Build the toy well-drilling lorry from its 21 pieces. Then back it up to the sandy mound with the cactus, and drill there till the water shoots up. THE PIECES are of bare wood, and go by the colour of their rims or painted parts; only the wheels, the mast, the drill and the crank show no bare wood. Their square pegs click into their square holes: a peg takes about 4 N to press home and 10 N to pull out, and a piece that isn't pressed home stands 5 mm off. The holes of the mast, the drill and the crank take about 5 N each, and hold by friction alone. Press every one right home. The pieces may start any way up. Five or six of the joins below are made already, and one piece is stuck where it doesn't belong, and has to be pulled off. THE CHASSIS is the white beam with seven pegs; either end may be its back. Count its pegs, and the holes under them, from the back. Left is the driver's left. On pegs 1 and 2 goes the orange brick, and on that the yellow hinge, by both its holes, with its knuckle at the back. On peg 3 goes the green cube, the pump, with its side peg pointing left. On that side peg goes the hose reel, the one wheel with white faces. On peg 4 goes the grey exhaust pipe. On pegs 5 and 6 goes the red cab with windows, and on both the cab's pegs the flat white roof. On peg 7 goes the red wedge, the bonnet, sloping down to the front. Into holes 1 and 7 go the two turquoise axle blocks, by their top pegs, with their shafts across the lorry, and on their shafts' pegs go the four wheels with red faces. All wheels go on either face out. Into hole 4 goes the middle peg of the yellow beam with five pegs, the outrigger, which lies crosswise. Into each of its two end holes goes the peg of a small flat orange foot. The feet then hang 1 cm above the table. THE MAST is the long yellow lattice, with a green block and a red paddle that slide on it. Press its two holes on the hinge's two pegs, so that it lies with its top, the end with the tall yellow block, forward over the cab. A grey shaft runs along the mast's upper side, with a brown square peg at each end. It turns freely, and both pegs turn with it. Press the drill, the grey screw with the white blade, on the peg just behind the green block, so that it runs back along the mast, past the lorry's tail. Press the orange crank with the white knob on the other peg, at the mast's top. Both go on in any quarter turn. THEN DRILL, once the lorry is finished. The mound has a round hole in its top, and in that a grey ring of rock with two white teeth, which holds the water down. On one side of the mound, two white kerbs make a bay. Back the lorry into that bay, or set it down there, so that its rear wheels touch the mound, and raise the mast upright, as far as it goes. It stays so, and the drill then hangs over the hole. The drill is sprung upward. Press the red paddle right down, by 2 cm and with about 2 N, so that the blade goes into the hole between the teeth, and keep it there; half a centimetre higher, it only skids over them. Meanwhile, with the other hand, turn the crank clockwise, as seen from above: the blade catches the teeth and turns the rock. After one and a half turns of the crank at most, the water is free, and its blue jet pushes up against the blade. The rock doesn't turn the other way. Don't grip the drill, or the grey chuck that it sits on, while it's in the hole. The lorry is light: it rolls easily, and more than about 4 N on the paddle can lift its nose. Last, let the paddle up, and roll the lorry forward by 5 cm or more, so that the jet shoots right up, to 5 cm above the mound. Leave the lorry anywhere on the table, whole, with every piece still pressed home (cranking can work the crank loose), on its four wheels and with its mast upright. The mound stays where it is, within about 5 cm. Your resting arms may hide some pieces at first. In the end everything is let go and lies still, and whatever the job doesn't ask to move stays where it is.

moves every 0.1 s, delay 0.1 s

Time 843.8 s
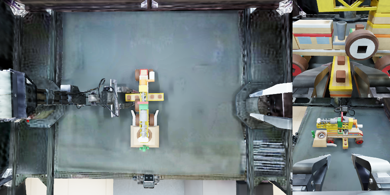C588 R560598248420560503499502400038 L486668256597525502498500600030

R494513498498500496500 L500499498
R494512497498500496500 L500499497
R494513497498500495500
R494513497498500495500 L499500498
R494513496497500495500 L500500497
R494513496497499496500
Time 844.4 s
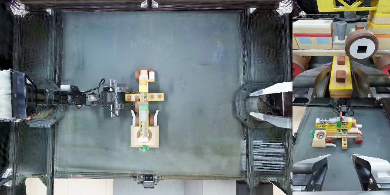C588 R560598249420560503498503400038 L486668256597525502498500600030

R494512496497499496500 L500499498
R494513497498500495500 L500499497
R494513497498500495500 L500500497
R494513496498499495500
R494513496498499496500 L500500498
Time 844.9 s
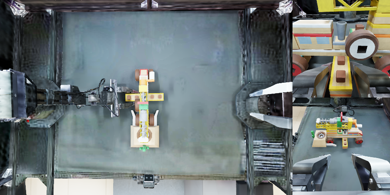C588 R560598248420560503498502400038 L486668256597525502498500600030

R494512497498500496500 L500499498
R494512497498500496500
R494513496498499495500
R494513496498499495500
R495513497498499496500 L500500497
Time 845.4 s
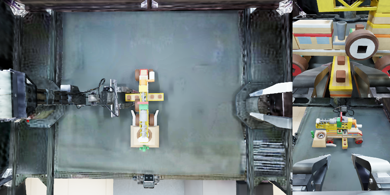C588 R560598248420560503498502400038 L486668256597525502498500600030

R494513497498500496500 L500500498
R494512497498500496500
R494513497498500495500
R494513496498499495500 L500500498
R495512496497499496500
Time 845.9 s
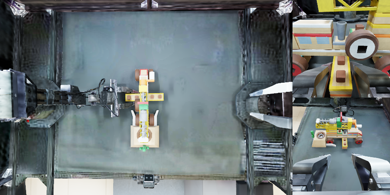C588 R560598249420560503498503400038 L486668256597525502498500600030

R488504498499500496489
R481496501500501496489
R463495500500500493493 L500499497
R449499498499500489500 L499500498
R437507497498499486500
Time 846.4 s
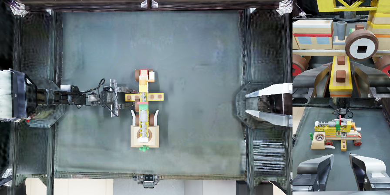C588 R553595249422562504498504400028 L486668256597525502498500600030

R432512497497499486500
R429519499497500486500 L500500498
R428524500497500486500 L501499498
R430531500497500487500
R433536501497500488500
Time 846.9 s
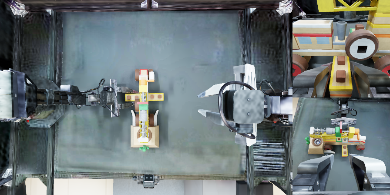C588 R525599250435576503499504400028 L486668256597525502498500600030

R438540501497501489500
R442542502497501489500
R451540501497501491500
R459538501497500493500
R472533500497500496500
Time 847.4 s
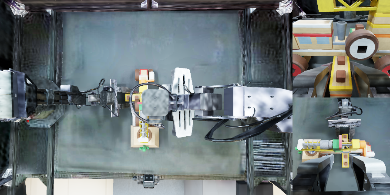C588 R501613251447585502499502400028 L486668256597525502498500600030

R480528499497500498500
R488518498
R493511498
R497506498
R498505499
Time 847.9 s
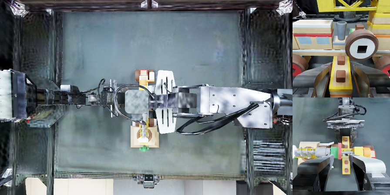C588 R495621251450586501500501400028 L486668256597525502498500600030

R497505498
R497505498
R498505498
R498505498
R498505498
R498504499
R498505498
R498504499
R498505499
R498506499
R498505498
R496510498
R493515498
R492518498
R492521497497502499500
R493522497497501498500
